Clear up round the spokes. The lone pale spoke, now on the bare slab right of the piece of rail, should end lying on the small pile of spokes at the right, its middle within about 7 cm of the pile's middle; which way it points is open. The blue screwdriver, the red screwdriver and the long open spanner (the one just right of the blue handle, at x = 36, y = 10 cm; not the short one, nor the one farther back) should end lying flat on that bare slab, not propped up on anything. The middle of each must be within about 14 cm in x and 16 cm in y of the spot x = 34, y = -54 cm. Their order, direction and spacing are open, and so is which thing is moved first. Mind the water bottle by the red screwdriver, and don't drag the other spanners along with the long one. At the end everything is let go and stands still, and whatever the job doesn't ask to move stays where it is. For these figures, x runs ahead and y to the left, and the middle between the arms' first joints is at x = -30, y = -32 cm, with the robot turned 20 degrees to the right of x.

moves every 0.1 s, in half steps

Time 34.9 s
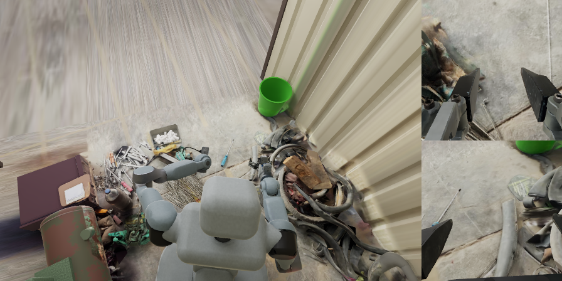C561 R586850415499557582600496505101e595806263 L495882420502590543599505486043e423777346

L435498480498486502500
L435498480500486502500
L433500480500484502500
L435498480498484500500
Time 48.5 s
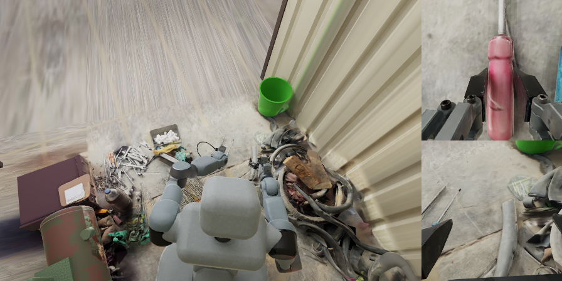C561 R586850415499557582600496505101e595806263 L517904435496591542592519466025e466781355

L500498504
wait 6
L500498502500502500528
L500500502500502500528
L500500502500500500524
L498500500500500500507
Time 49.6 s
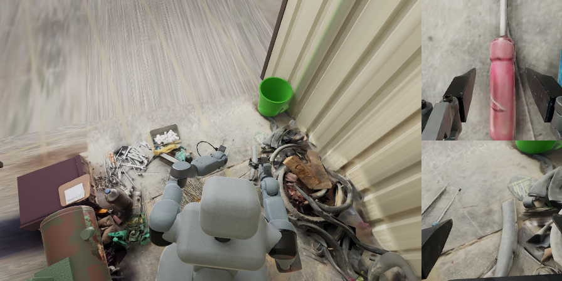C561 R586850415499557582600496505101e595806263 L517904435497591542592520466051e466781355

hold
hold
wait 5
L504468498
L507434495500498500500
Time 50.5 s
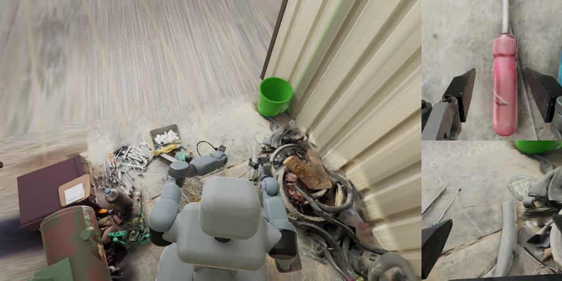C561 R586850415499557582600496505101e595806263 L516903435496591542592520466052e463781355

L479416497500488496488
L448418490499478494488
L428442491501476496480
L446458491501480494486
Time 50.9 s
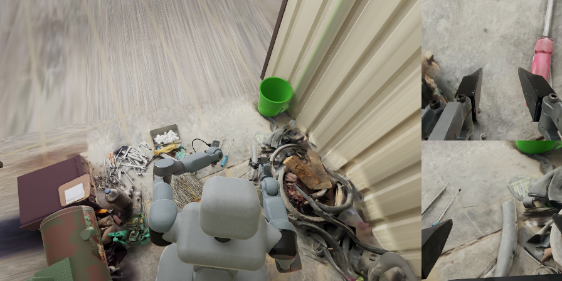C561 R586850415499557582600496505101e595806263 L504887434491590542596519481034e445777356

L452468486499480494491
L463482491500486498500
L461490491500486498500
L448494484500480496500e460494489
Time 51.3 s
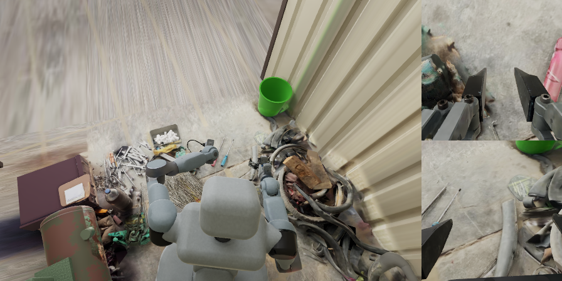C561 R586850415499557582600496505101e595806263 L494883432488591540598516493029e437776354

L426492489502476498500e452494486
L430494489502476498500
L436500486500476496500
L432502486500476496500
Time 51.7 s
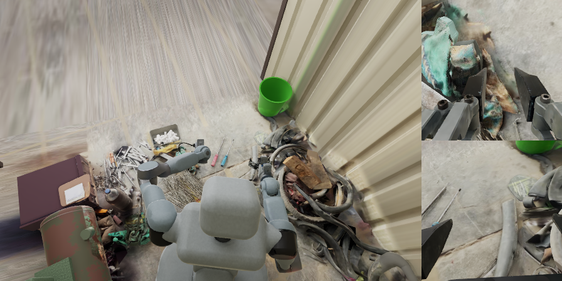C561 R586850415499557582600496505101e595806263 L481881431483591539599515508029e429775351

L430502487502476498500
L430502487502476498500
L434504484500476496500
L432502486500476498500e470512469
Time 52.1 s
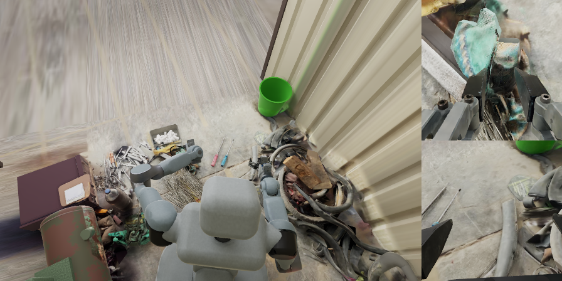C561 R586850415499557582600496505101e595806263 L465881429477590536595513527029e421775346

L430504487502476498500e472514467
L432506484501474496500
L428504487502474498500
L430502489502476498500
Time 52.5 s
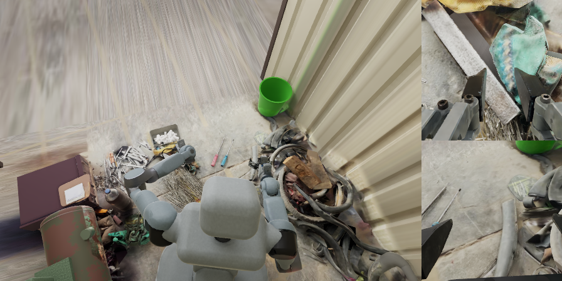C561 R586850415499557582600496505101e595806263 L452882427473590534590511542029e416776341

L432504486500476498500
L428502487500476498500
L428502487502474498500
L422504486502474500500e480506472
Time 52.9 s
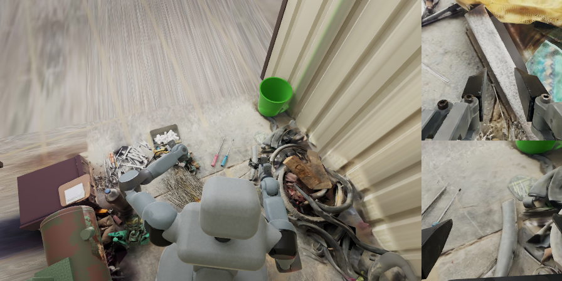C561 R586850415499557582600496505101e595806263 L437881425469590530580508559029e411775337

L426506485502474500500e485508474
L426508485502474498500
L424506487502474500500
L424508487502474500500
